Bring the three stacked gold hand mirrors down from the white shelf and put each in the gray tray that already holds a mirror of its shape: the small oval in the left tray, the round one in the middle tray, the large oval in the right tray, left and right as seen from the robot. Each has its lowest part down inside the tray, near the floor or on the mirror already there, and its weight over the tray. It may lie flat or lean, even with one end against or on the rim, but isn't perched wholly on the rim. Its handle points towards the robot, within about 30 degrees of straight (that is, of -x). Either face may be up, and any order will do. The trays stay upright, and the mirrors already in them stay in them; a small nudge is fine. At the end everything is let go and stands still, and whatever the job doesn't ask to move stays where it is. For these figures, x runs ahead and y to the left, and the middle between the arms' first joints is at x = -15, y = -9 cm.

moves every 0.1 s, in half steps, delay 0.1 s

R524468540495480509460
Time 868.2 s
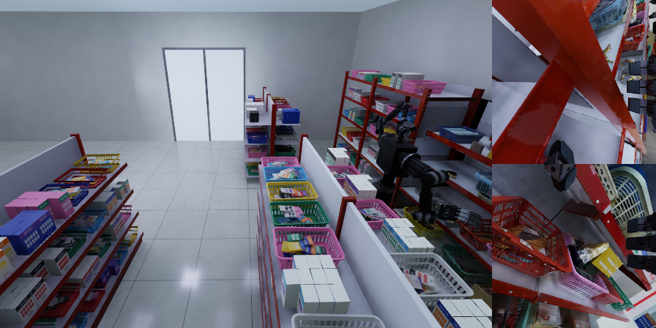C525 R929793630591541490511500599114e841798637 L939708876594533492482530406114e892690933

R549438578488460519460
R551426596486452519471
R543428596486452519462
R534430603484452520509
R528430604482452520500
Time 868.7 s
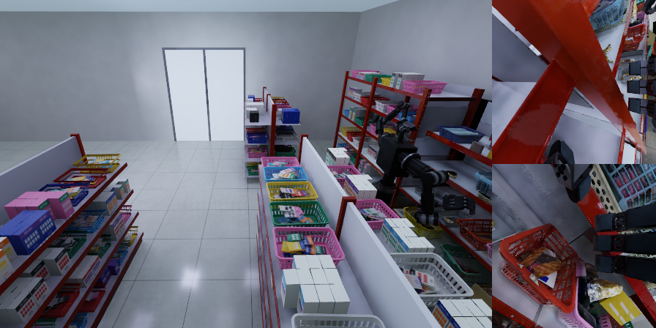C525 R940776651582555517475509596038e840796626 L939708876594533492482530406114e892690933

R518436609482454518500
R510442612479454514500
R499448617477454510500
R491452619474454506500
R486460624470454503500
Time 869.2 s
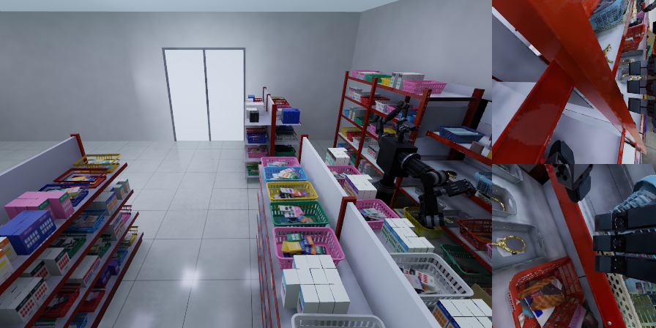C525 R942759680563570535436521574037e843794617 L939708876594534492482530406114e892690933

R482466626468456501500
R488476630468460501500
R497480635466460501500
R530490630465470511500
R562498621466478523500
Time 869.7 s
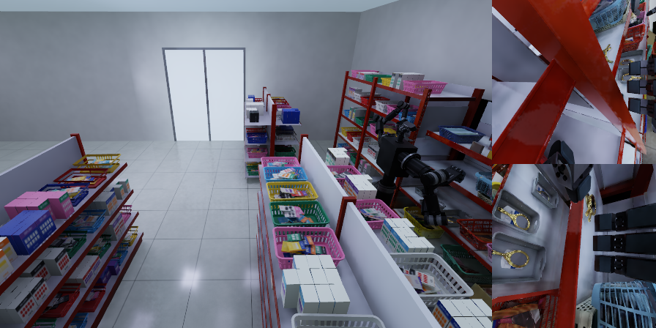C525 R940753714548582530414536537037e854796625 L939708876594534492482530406114e892690933

R590502604475488534500
R618506601476496542500e694470667
R640512603472500549500e729432651
R639514589474504549500e707404625
R616508555483510536500
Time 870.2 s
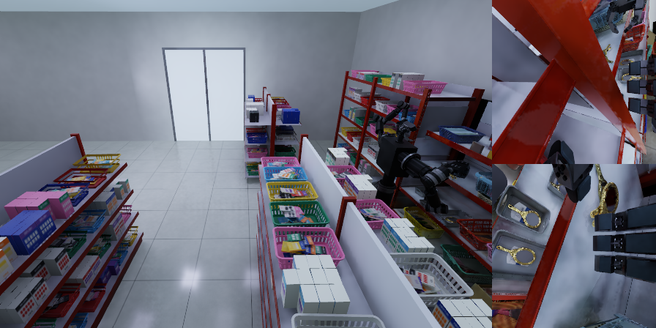C525 R967756734518598510406515529037e882793662 L939708876594534492482530406114e892690933

R600510537488510527500
R573512531494506519500
R553508529497504510500
R528506517
R509500507
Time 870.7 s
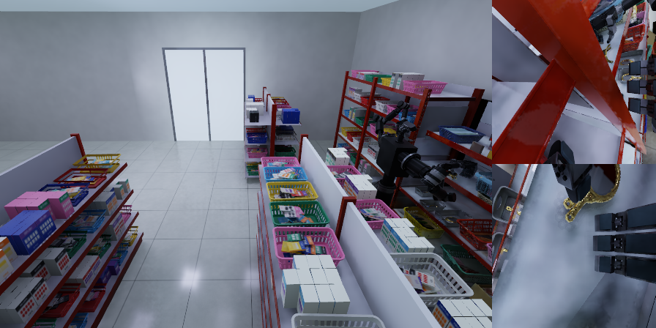C525 R988760742500600501407499536037e901777676 L939708876594534492482530406114e892690933

hold
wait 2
R494522499498500498492
R489542495498500498492
R492544497
R498536498
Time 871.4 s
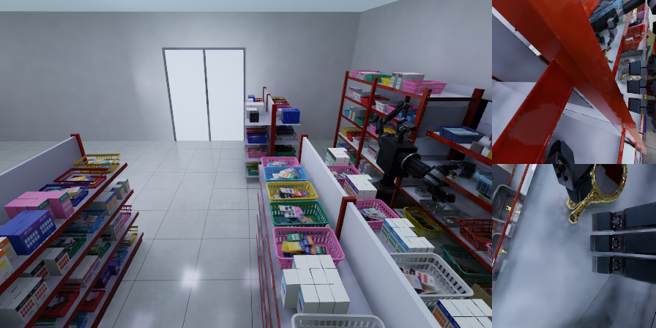C525 R987764742500600500407500536029e899779675 L939708876594534492482530406114e892690933

R500528500
R502524500
R502512500
R500504500
hold
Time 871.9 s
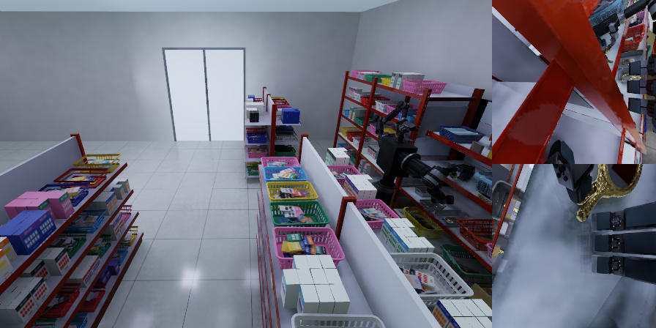C525 R987770742500600500407500536029e897782673 L939708876594534492482530406114e892690933

hold
R500504498
R500506496
R500504498
hold
hold
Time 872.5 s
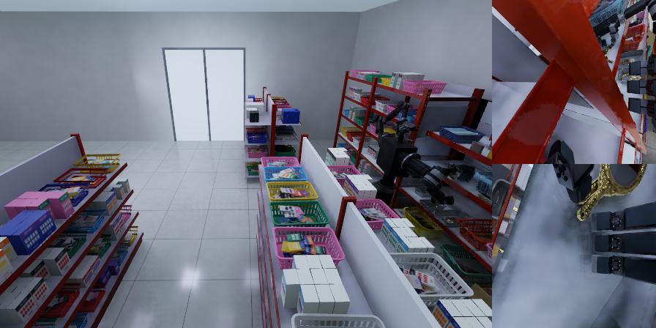C525 R987771742500600500407500536029e897783672 L939708876594534492482530406114e892690933

hold
R498500496
R497500492
R499502494
R500502498
hold
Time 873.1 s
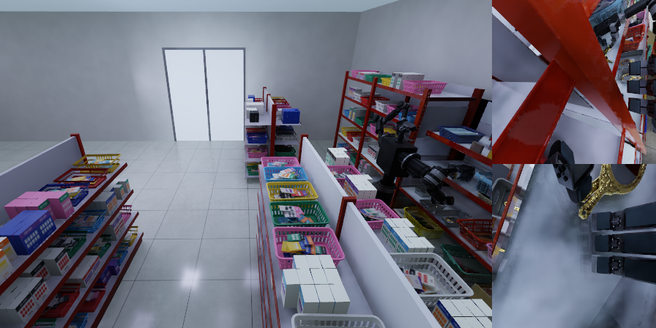C525 R987771741501600500407501536029e896783672 L939708876594534492482530406114e892690933

hold
hold
R500500500500500500481
R500500500500500500481
hold
hold
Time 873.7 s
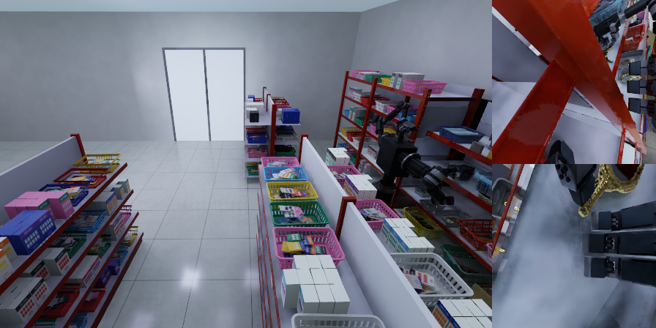C525 R987771741501600500407501536009e896783672 L939708876594534492482530406114e892690933

hold
R500502500
R500492500
R500482500
R498468498
R496458496
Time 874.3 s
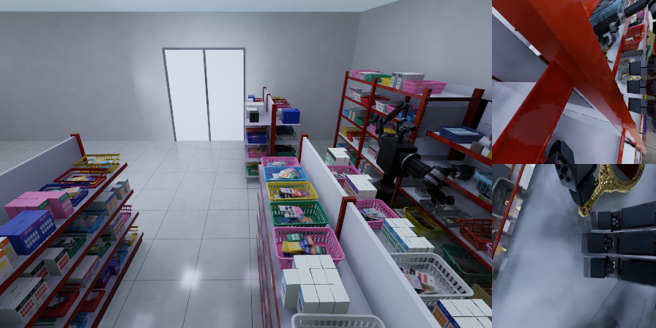C525 R987769740500600499407501536008e897782672 L939708876594534492482530406114e892690933

R483450488
R472446479
R481468486
R494492497
hold
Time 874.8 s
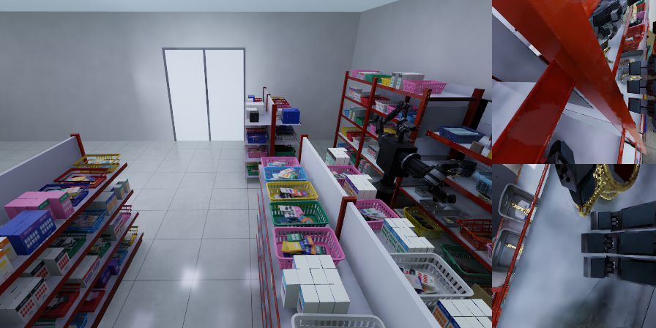C525 R983758737501600499407501536008e900779674 L939708876594534492482530406114e892690933

hold
hold
hold
hold
hold
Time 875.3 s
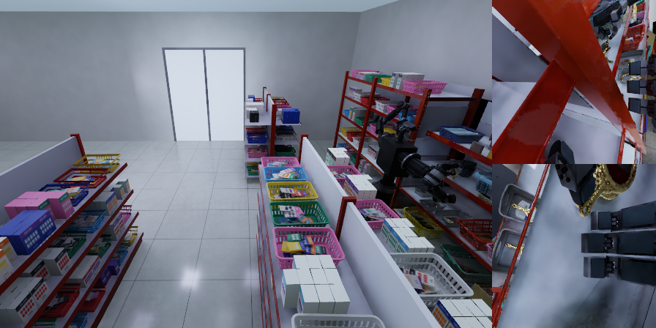C525 R982758737501600499407501536008e900779674 L939708876594534492482530406114e892690933

R467496493500504502500
R434494486500510504500
R402490479501514506500
R381490473499516508500e477502532
R374494468499518512500e487492533
R378496461497520512500
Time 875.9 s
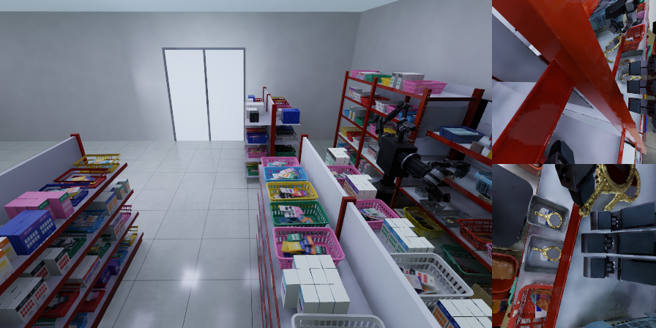C525 R960757732494600499411495546008e894781680 L939708876594534492482530406114e892690933

R383514453495526514500
R386530446496530518500e489486537
R416562440494538519500e504496504
R446584437490542517500
R474602436485544515500
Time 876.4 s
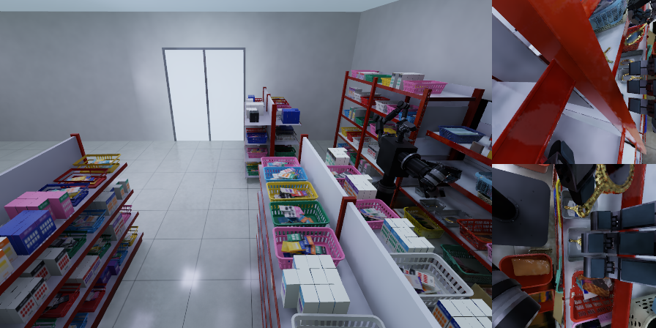C525 R934766718479598499429486569008e890780688 L939708876594534492482530406114e892690933

R492608440485546513500
R505608441485544513500
R511606445485544513500
R513600449483544514500
R513592451483544516500
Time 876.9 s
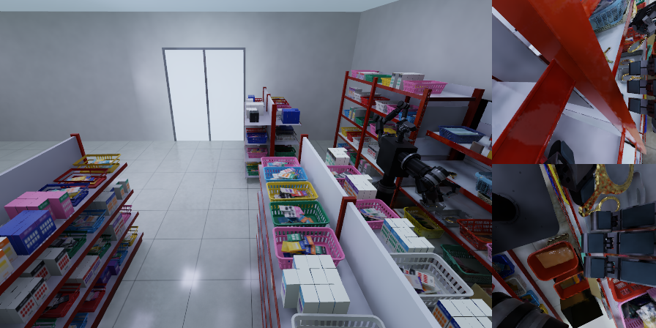C525 R933793704466594498465489593009e883787680 L939708876594534492482530406114e892690933

R516588452485544515500
R516588454485544515500
R505594467487534511500
R498602478491524509500
R491588489495512507500
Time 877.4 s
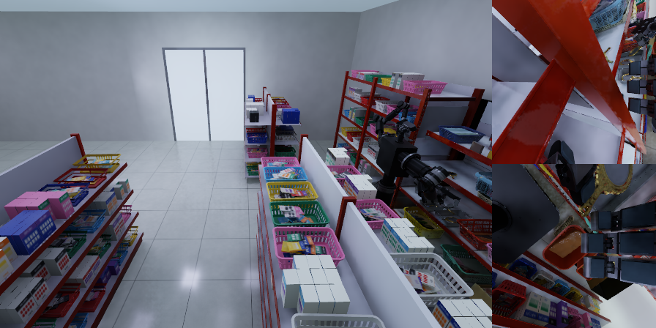C525 R937818692456590502502499600009e882787681 L939708876594534492482530406114e892690933

R488570497
R498552500
R508538499
R512526499
R512518499
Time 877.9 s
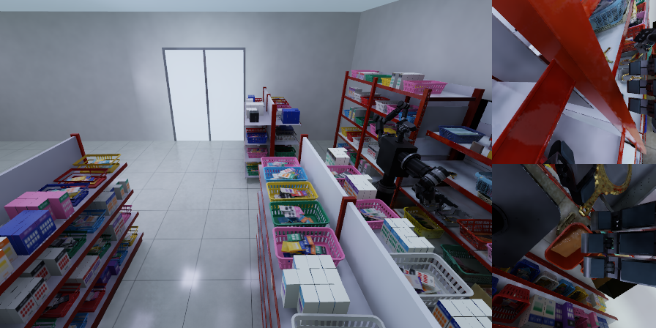C525 R936833691454589502506501600009e878788682 L939708876594534492482530406114e892690933

R508508499
hold
hold
hold
R500500500500500500519
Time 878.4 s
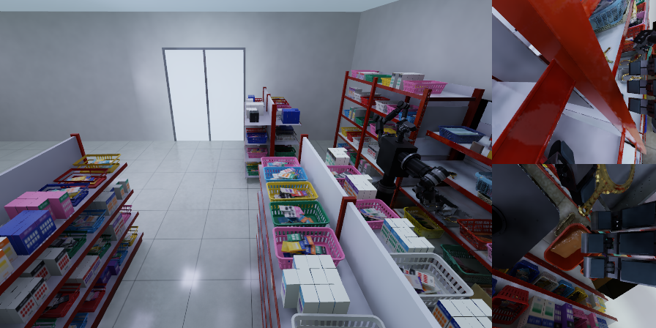C525 R938835691454589502506501600009e878788683 L939708876594534492482530406114e892690933

R500500500500500500519
R500500500500500500505
hold
hold
hold
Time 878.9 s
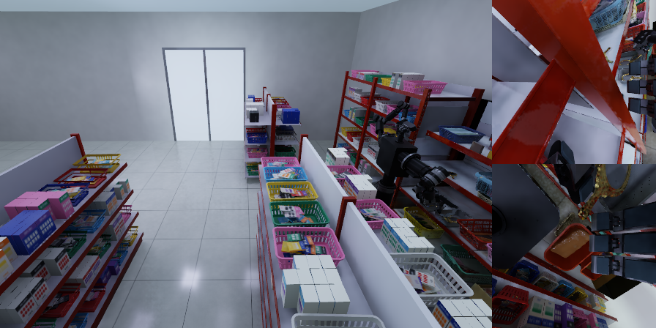C525 R938835691454589502506501600027e878788683 L939708876594534492482530406114e892690933

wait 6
R496490504500500500511
R493480507500500500511
R491464507
R491454507
R494418525501492494500
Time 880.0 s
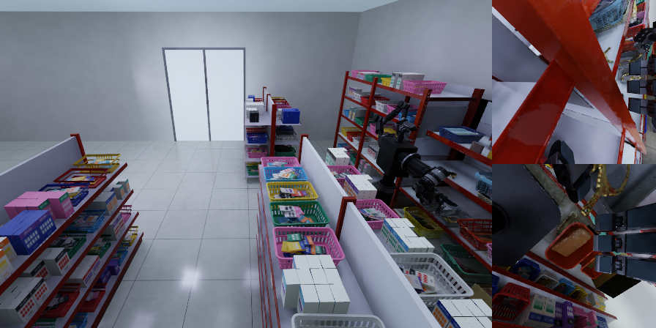C525 R936830692453588501505501600037e879787684 L939708876594534492482530406114e892690933

R496384541501486490500
R507376558500478484500
R517380569502472482500
R517382577502468478500
R515382577502466474500e498476538
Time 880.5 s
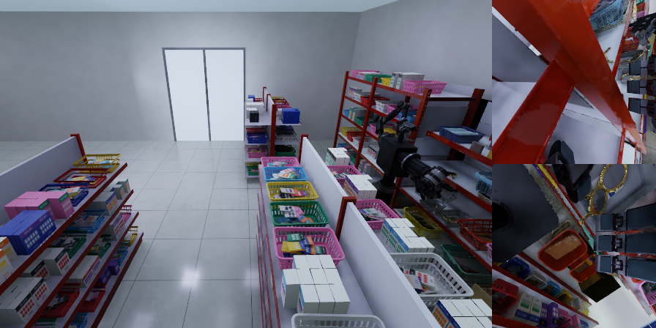C525 R937801706464593494487501599037e883782689 L939708876594534492482530406114e892690933

R521386576502462474500e495480533
R529386578502460474500
R547392574504458478500
R561396571506456481500
R580412565509454485500
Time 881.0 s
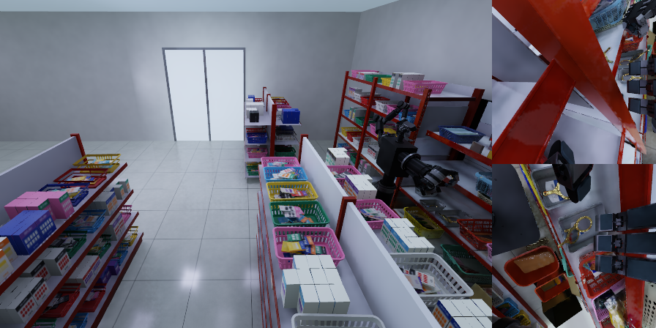C525 R946772726489599488452505588037e887776695 L939708876594534492482530406114e892690933

R596426561511454489500e544486478
R608454554511452493500e546496457
R615474549514450495500
R606498540512460499500
R594512537510468501500
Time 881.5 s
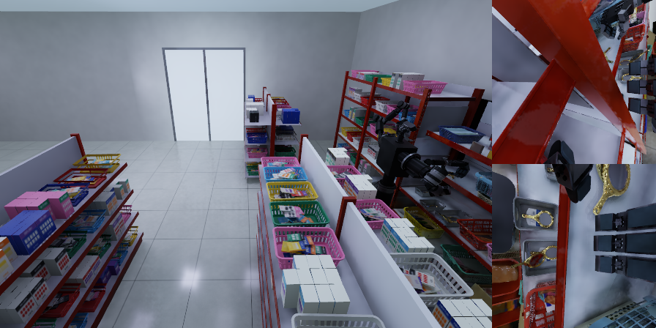C525 R972758741500600496420503560037e899774687 L939708876594534492482530406114e892690933

R571516533506480501500
R553516525502490500500e495500507
R526508516e483504516
R505504506
hold
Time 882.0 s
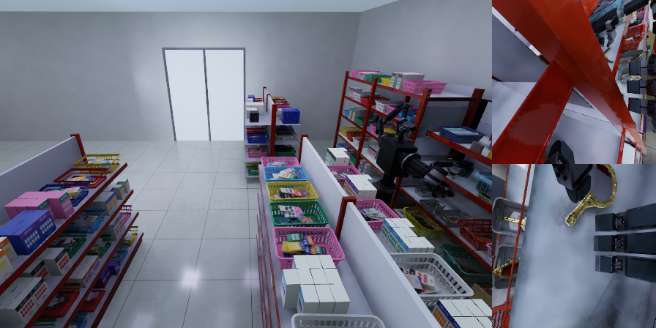C525 R986762748500600500413500549037e902774682 L939708876594534492482530406114e892690933

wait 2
R504522498502502500496
R505544493502504500500
R503546494
R502536498
R500526500e484514500
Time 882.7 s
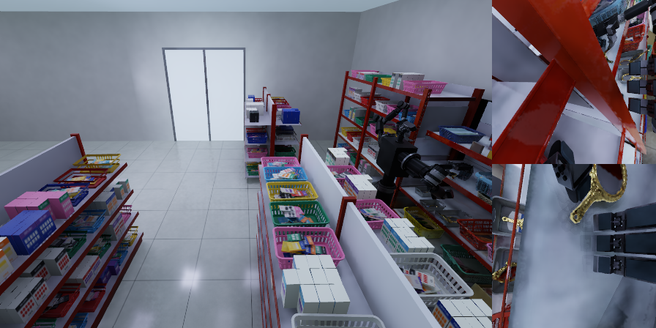C525 R987768747500600501413499550033e900777681 L939708876594534492482530406114e892690933

R500520498e484512501
R500512500
hold
hold
hold
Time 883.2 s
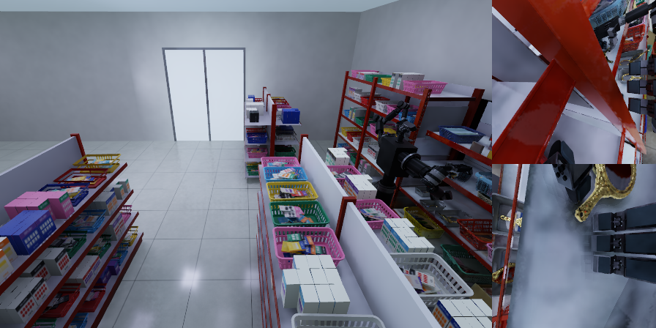C525 R987772747500600501413500550033e898779680 L939708876594534492482530406114e892690933

R500500500500500500478
R500500500500500500478
hold
R500502500
hold
hold
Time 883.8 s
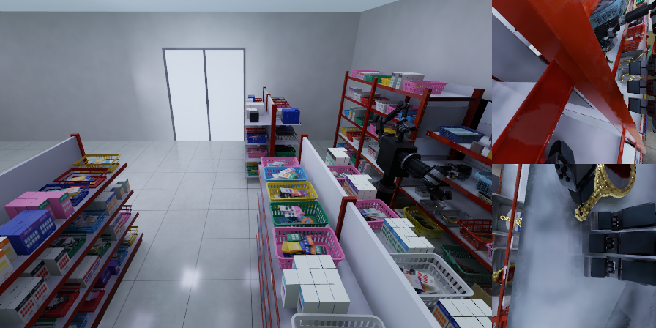C525 R987772747500600501413500550011e898779680 L939708876594534492482530406114e892690933

R500492500
R500482500
R496468498
R494458497
R483450488
R472446477
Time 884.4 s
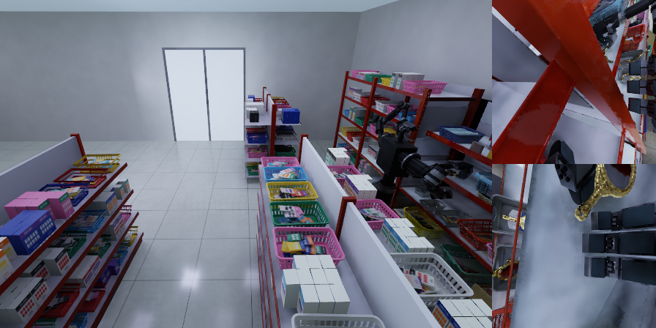C525 R986765746500600500414500550011e899777682 L939708876594534492482530406114e892690933

R481468486
R496492498
hold
hold
hold
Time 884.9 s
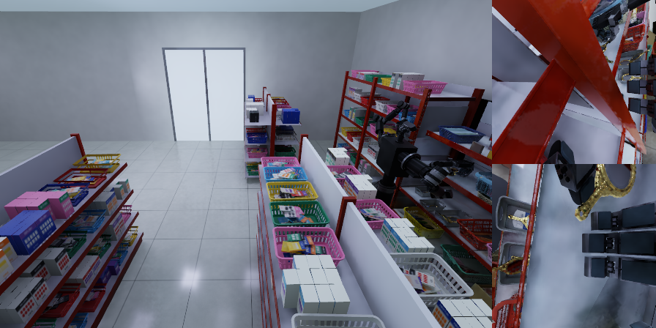C525 R983759744501600500413500550011e899776684 L939708876594534492482530406114e892690933

hold
R464492499505500508500
R428484499511502515500
R392486504517502527500
R372490504515504535500
R364508509516506541500
R366524509512508545500e474476549
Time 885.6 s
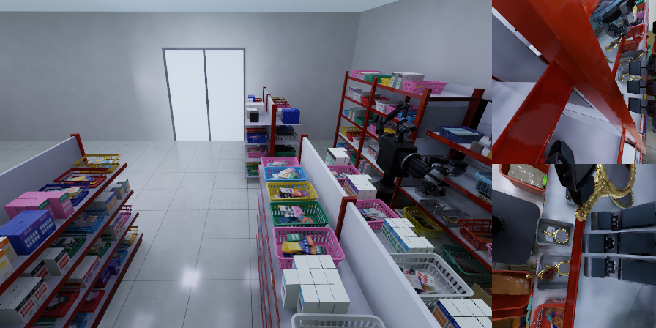C525 R959757744479597512418476551011e892774693 L939708876594534492482530406114e892690933

R382552505508516545500e481484532
R400568499504524542500
R438586486503534530500
R474592476502544518500
R503588468499548506500e495532468
